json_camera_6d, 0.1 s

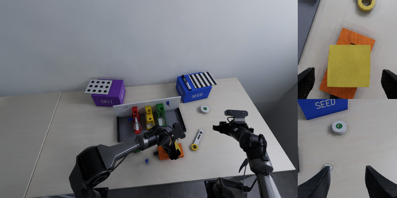R 375 124 731, 11 -10 99, 99 7 -10, 46. L 113 241 773, 33 45 83, 45 70 -56, 88. Camera 874, -3 -62 -79
{"right": {"position": [0.375, 0.124, 0.731], "rotation": [0.057, -0.992, -0.109, 0.993, 0.068, -0.099], "gripper": 0.046}, "left": {"position": [0.113, 0.241, 0.773], "rotation": [0.830, -0.557, -0.030, 0.446, 0.695, -0.564], "gripper": 0.088}}

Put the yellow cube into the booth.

{"right": {"position": [0.376, 0.118, 0.727], "rotation": [0.057, -0.990, -0.131, 0.992, 0.071, -0.103], "gripper": 0.047}, "left": {"position": [0.120, 0.251, 0.791], "rotation": [0.833, -0.552, -0.043, 0.435, 0.701, -0.565], "gripper": 0.089}}
